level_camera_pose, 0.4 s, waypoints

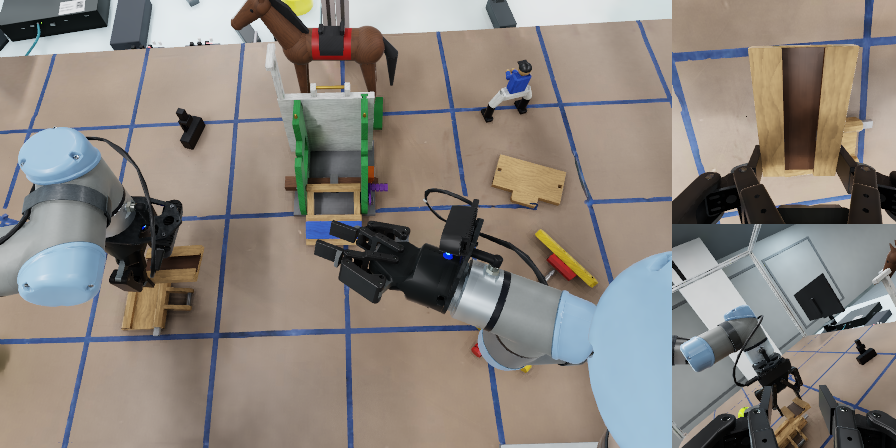R -35 524 210, -92 3 40, 35 55 76, 45. L -359 705 239, -6 99 -10, -5 -10 -99, 64. Camera 791, -5 91 40, 100 5 0
R491631303408503540535555576045 L410676310494599490495490401064

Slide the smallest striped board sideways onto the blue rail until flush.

R491631303408503540535554576045 L442662312517590460477464410024
